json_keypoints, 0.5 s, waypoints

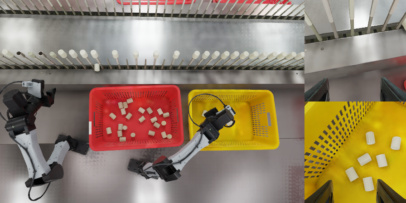R 429 -503 112, 53 -34 -78, -57 -82 -4, 47. L 257 353 191, 75 12 -65, 17 -99 1, 56. Camera 202 -146 1081, 18 0 -98, 32 -95 6
{"right": {"points": [365.1, -462.9, 205.0, 448.3, -475.8, 113.2, 409.9, -530.5, 110.5]}, "left": {"points": [166.9, 338.2, 269.6, 262.9, 315.2, 191.5, 250.1, 389.9, 190.5]}}

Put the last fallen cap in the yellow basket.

{"right": {"points": [334.3, -268.7, 207.2, 428.9, -256.7, 127.1, 410.1, -320.4, 123.0]}, "left": {"points": [166.8, 338.4, 269.6, 262.6, 315.0, 191.3, 249.8, 390.3, 190.4]}}
